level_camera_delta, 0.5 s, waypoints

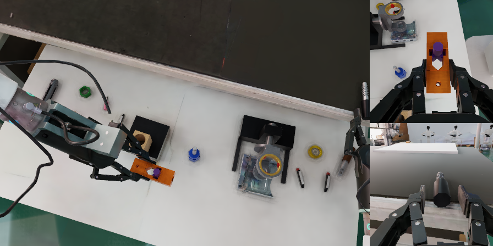R 456 682 278, 12 -1 99, 99 0 -12, 47. L -81 628 128, 68 69 -23, -33 1 -94, 32. Camera 931, 0 94 35, 100 0 0

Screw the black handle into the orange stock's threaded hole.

R500501505500500500496 L500500501500500500468
